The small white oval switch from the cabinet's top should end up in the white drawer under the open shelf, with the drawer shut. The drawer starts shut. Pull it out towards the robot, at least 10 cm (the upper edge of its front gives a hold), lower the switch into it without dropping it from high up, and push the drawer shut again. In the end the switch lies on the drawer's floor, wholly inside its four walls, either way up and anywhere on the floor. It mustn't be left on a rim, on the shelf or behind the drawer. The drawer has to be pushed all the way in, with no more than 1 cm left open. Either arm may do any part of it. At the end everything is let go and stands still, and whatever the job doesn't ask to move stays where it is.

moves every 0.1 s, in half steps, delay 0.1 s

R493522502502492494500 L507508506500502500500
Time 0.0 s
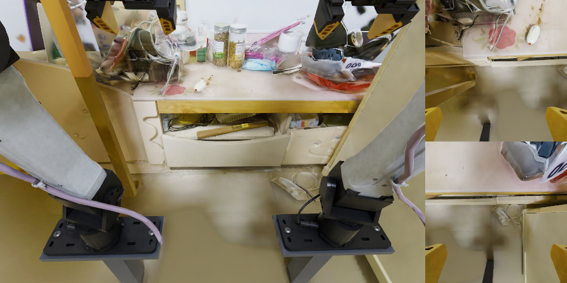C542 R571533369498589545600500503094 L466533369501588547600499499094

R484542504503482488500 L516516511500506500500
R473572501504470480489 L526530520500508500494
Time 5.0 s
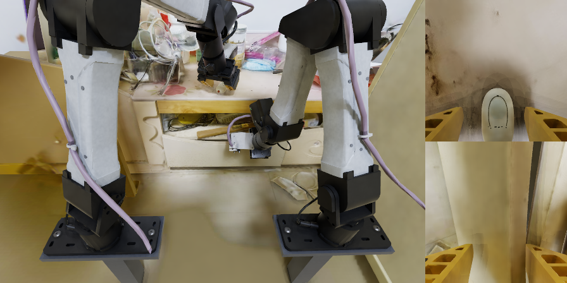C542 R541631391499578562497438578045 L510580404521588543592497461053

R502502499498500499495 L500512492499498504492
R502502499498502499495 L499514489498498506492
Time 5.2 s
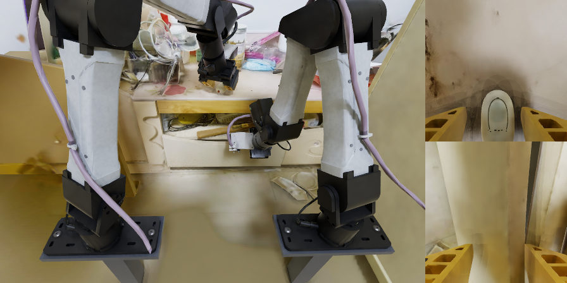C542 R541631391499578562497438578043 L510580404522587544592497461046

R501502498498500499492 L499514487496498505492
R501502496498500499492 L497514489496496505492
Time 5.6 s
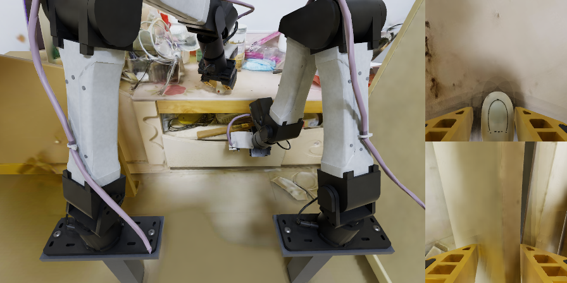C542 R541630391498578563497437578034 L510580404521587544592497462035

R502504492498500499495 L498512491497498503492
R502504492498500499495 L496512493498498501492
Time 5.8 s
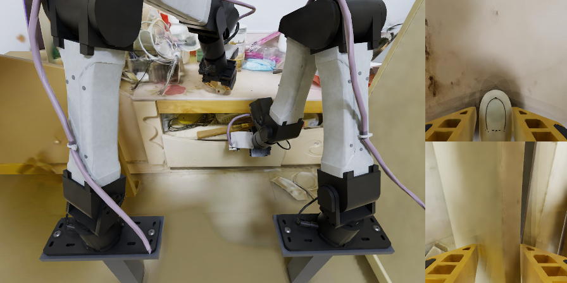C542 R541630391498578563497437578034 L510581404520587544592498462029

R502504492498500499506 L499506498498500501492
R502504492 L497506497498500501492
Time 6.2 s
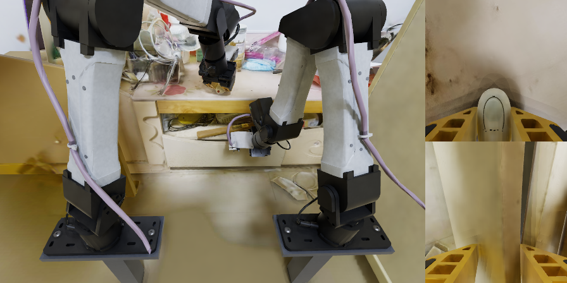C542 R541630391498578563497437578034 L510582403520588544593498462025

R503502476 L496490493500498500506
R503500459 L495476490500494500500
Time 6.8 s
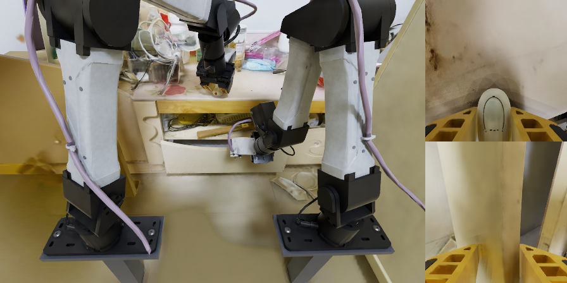C542 R541630381498580560495440580032 L507581398514591539594500467025

R505494374479506502506 L470434415521462492500
R504496376479506502500 L463450410521458492500
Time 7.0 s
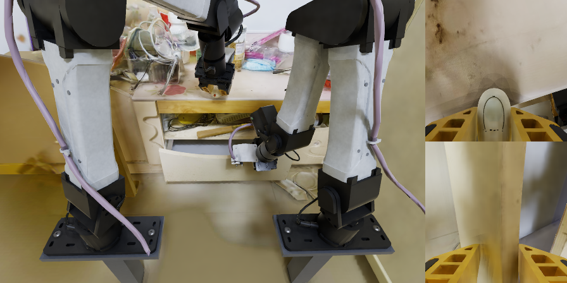C542 R541630371498584554494446584031 L506579391511590541596501473025

R505496387480508503506 L463468419519458493500
R504496399482508503500 L466472430517460492500
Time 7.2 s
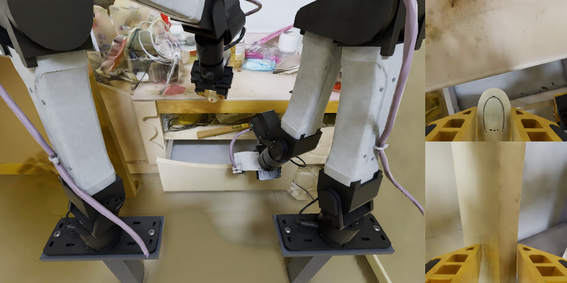C542 R541629361499587549493451587028 L503578381506590544598502482025

R505498418486508504506 L471472448517464490500
R505498433488510505500 L475470457517470490500
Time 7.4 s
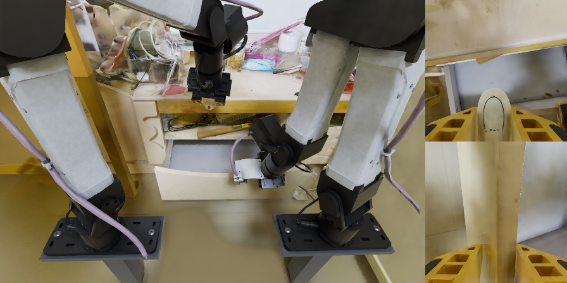C542 R541629353499590544493456590026 L501578375502589546599503490025

R506500450491510504506 L481468474515476492500
R505500462493508502500 L487470482512482493500
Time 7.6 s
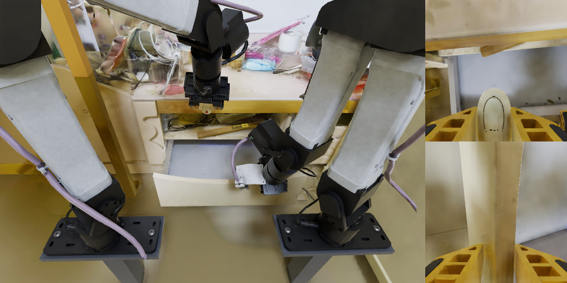C542 R542629347499591541493459591024 L499579370500588547600502496025

R505500476495508503506 L493470496512486493500
R505500483497506503500 L496470501512492493500
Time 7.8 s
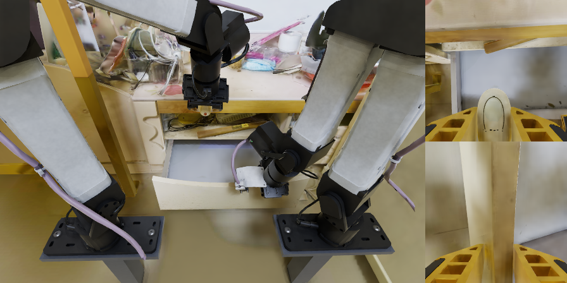C542 R542629345499592540494460592023 L498579369498588548600502501025

R505500489499506502500 L496468505512494493500
R505502489499506502500 L499468504510498495500
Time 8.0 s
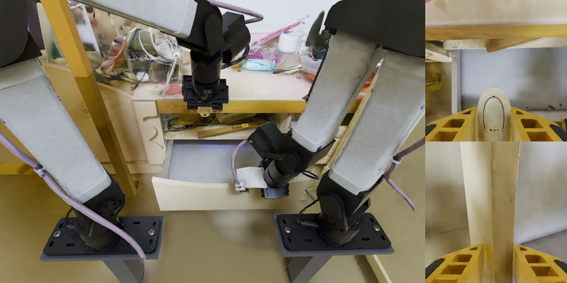C542 R542629345499592539494461592023 L497579368497588548600502502025

R505502491499506502500 L500466506510498495500
R507502490498506501500 L502468507510500493500
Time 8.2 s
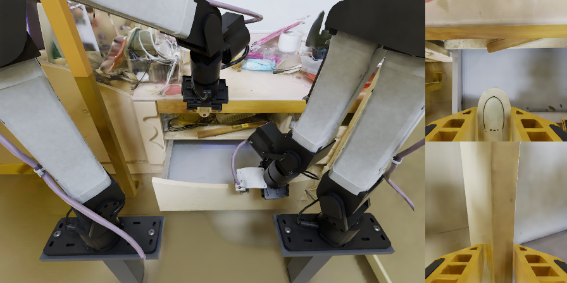C542 R542629344499592539494461592023 L497578368497587549600502503025

R504500493498506501500 L503470505510500495500
R503500497499506502500 L503480505507500496500
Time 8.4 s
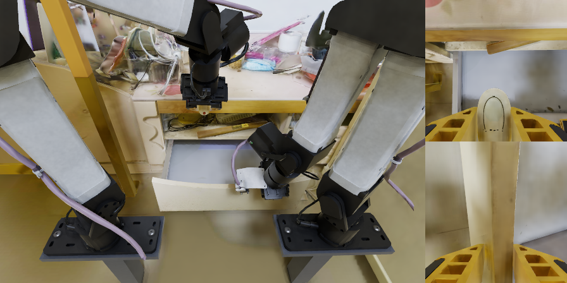C542 R542629344499592539494461592023 L497577368498586550600501503025

L503490505
L503496505
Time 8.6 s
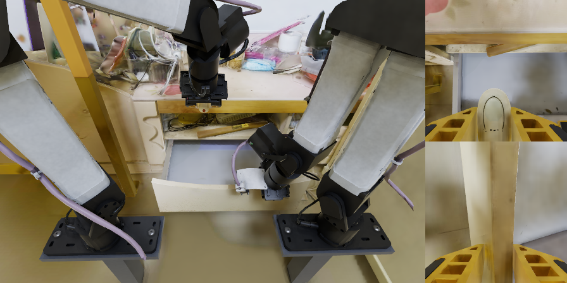C542 R542629344499592539495461592023 L497575369498586552600500503025

L503496503
L501498502
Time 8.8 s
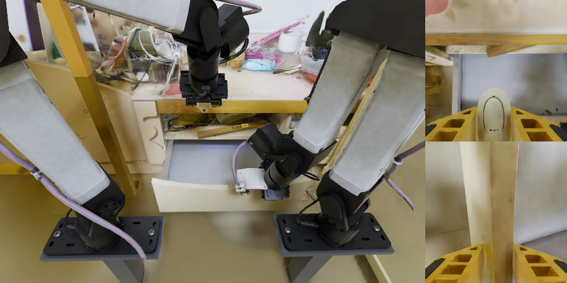C542 R542629344499592539495461592023 L497575369498585552600500503025

L501498502
hold
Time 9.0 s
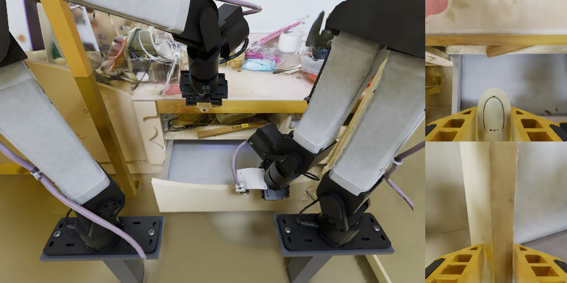C542 R542629344499592539495461592023 L497575369498585552600500503025

hold
hold
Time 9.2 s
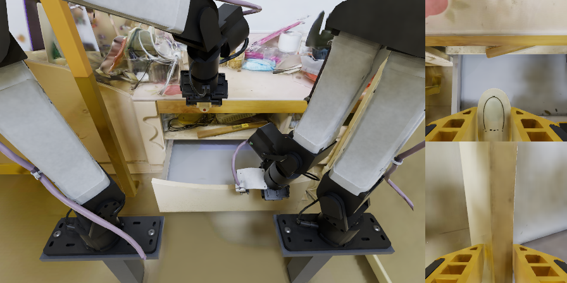C542 R542629344499592539496461592023 L497575369498585552600500503025

L502520501
L501544498
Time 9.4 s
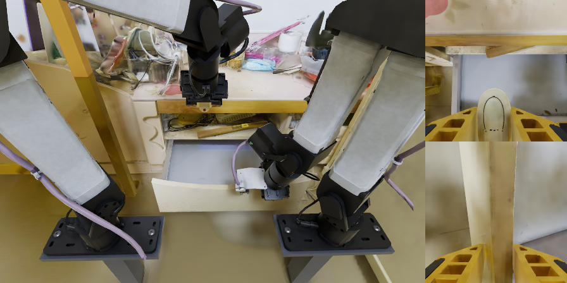C542 R542629344499592539496461592023 L498575369499585553600499503025

L496586493
L490618485491500508500
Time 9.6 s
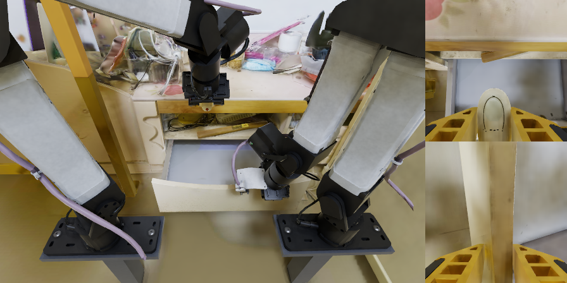C542 R542629344499592539496461592023 L499577371502583556600496503025

L488640482489500509500
L487658480487500511500
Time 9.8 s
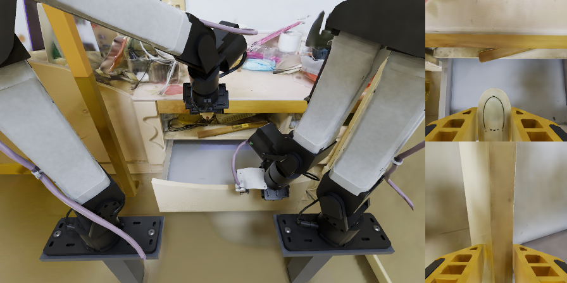C542 R542629344499592539496461592023 L499584371503582557600495503025

L484664477487500511500
L484664475487500511500
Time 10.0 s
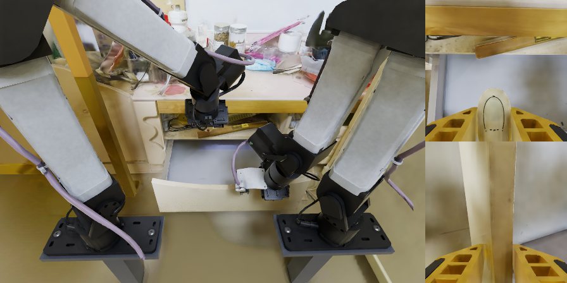C542 R542629344499592539496461592023 L500595371503582557600495503025

L483662479487500511500
L483662480487500511500
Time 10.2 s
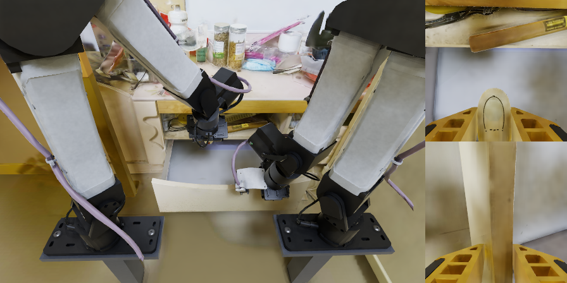C542 R542629344499592539496461592023 L500607372503582557600495503025

L479652486487500511500
L478640490487500511500
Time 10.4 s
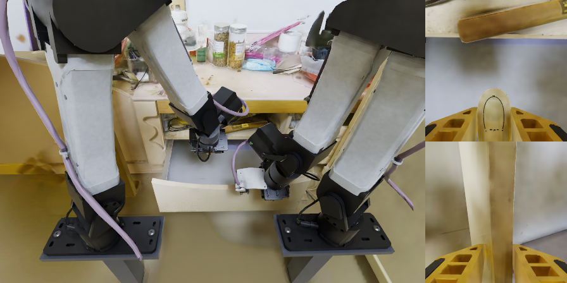C542 R542629344499592539496461592023 L501618372503582557600495503025

L477620493488500511500
L478604496489500509500
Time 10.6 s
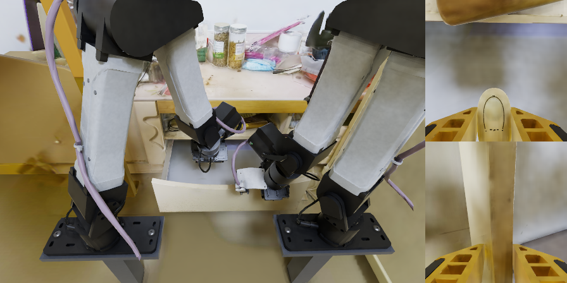C542 R542629344499592539496461592023 L501628372502583556600495503025

L481580501490500507500
L486562506492500506500
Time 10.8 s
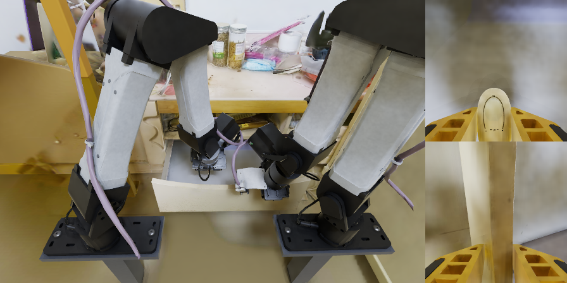C542 R542629344499592539496461592023 L500635372501584555600497503025

L490544505494500505500
L489538501493502504500
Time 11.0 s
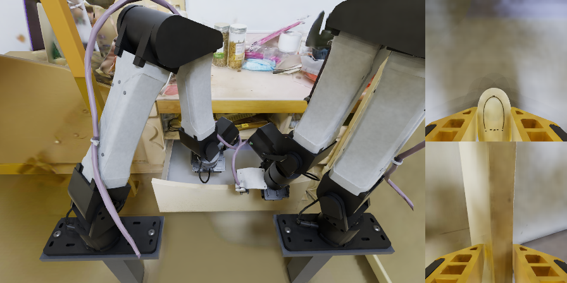C542 R542629344499592539496461592023 L500639373500584555600498503025

L487530496493500504500
L487526496493500504500
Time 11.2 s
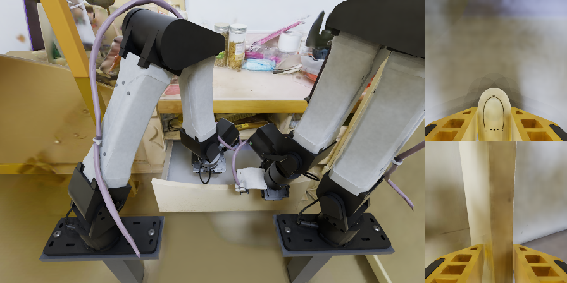C542 R542629344499592539496461592023 L500639374500584555600498503025

L487522494493500502500
L487522494493500502500
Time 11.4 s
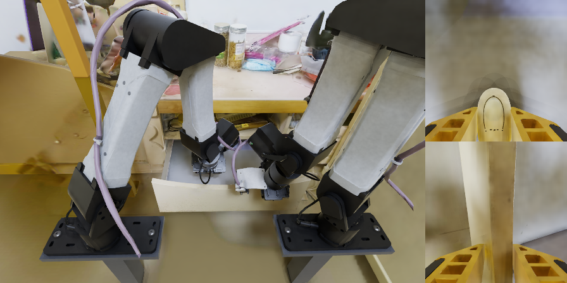C542 R542629344499592539496461592023 L500639374500584555600498503025

R500500500500500500515 L485524494493500504535
R500500500500500500515 L486524492493500504535
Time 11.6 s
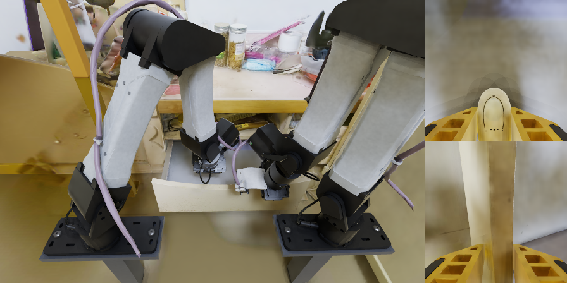C542 R542629343499592539498461592029 L500640374500584555600498504041

R499500502501496498509 L490520493493502502519
R495496509502494499500 L495512494
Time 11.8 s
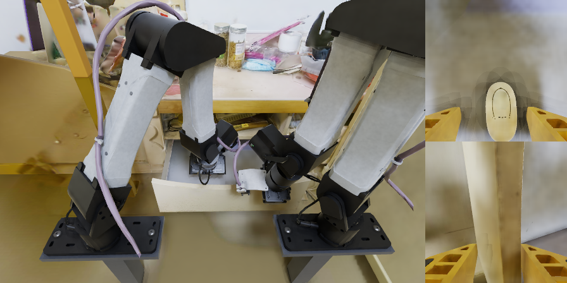C542 R543629342500593538500462593037 L499641373499585553600499504059

R496498507501492498500 L499506498
R496498507501492498500
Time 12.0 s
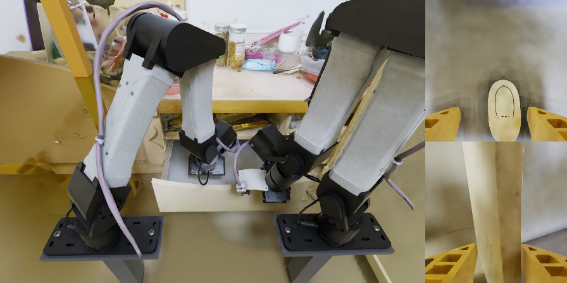C542 R543629342500593538500462593037 L498642373499585552600499503060

R494496507502494499500
R494496507
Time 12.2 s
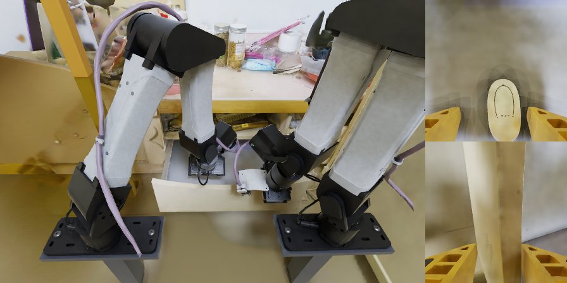C542 R543630342500593538498462593037 L499642373499585552600499503060

R494496507
R494498507
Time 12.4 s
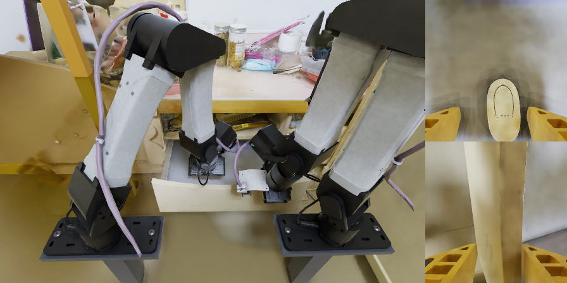C542 R543630342500593538498462593037 L499642373499585552600499503060

R494498507
R494498507
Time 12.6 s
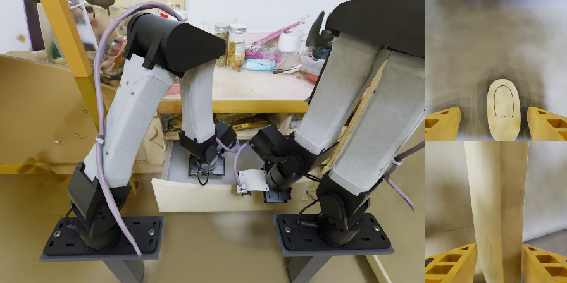C542 R543630342500593538497462593037 L499642373499585552600499503060

R494498507
R494498505
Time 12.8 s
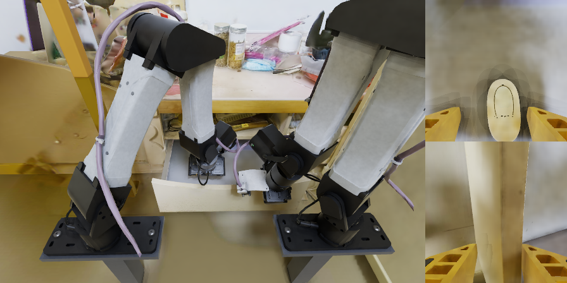C542 R543630342500593538497462593037 L499642373499585552600499503060

R496498505
R497498503
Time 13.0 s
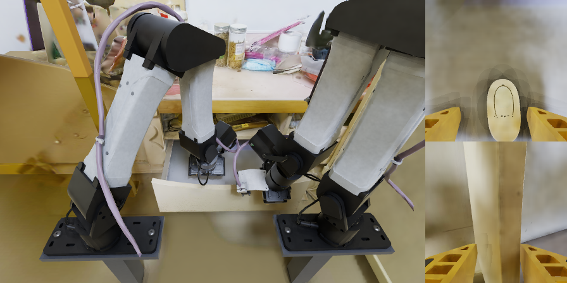C542 R543629343500593538497462592037 L499642373499585552600499503060

R497498503
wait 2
R499494504 L498472491
R499490504 L499444483
R500484508 L499396475
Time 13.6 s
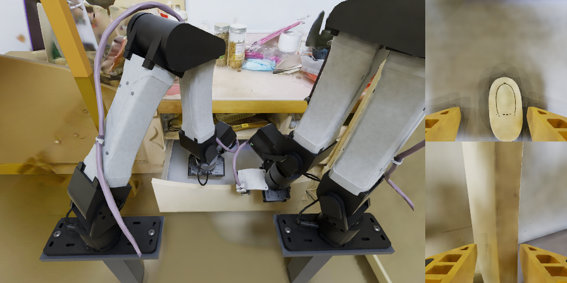C542 R543629343500593538497462593037 L497642372498586550600501503060

R499480512 L510356478508498494500
R496482528506498502500 L506338485511498491500
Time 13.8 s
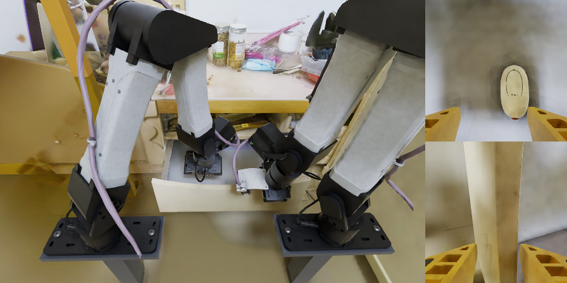C542 R543628343500593537497463593037 L495635369496588548600503503060

R497488541510500503500 L496342486512498493500
R498492564514498502500 L476348489510498495515
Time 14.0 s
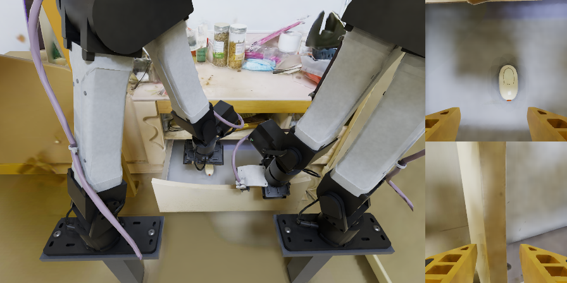C542 R542627345500592539497461592038 L496622368497587549600502503060

R499494585518498501500 L467352493510498495515
R496490615525498499500 L471362500510500495510
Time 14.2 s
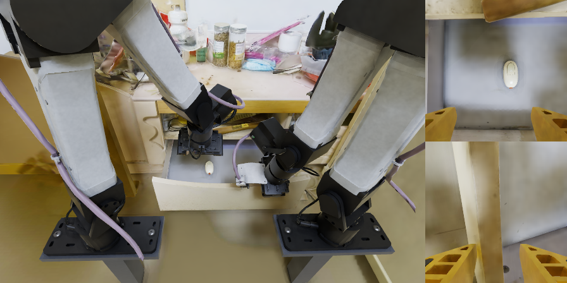C542 R542628348498592540498460592038 L493611365496587548600502503071

R495484632532498497500 L476366510510502493500
R495484640532498497500 L488386513510502493500
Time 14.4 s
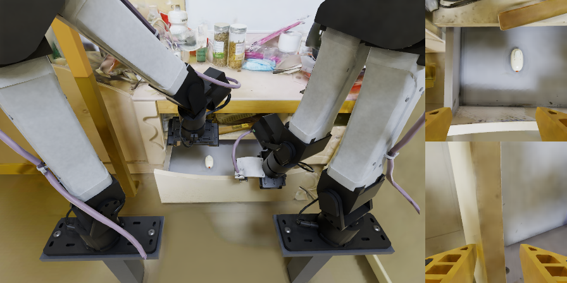C542 R542628356498589545498455589038 L489601364495587549600503504076

R496484638532498497500 L491402510509504492500
R496484630530498498500 L498426508508504494500
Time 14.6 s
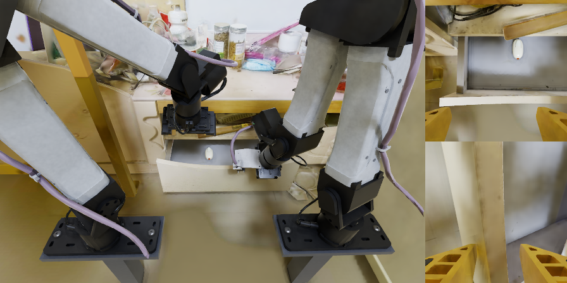C542 R541628366498585552498448585038 L487593365496587550600502505077

R497484620528498498500 L499442504508504494500
R498486601520498497500 L505458504506504493500
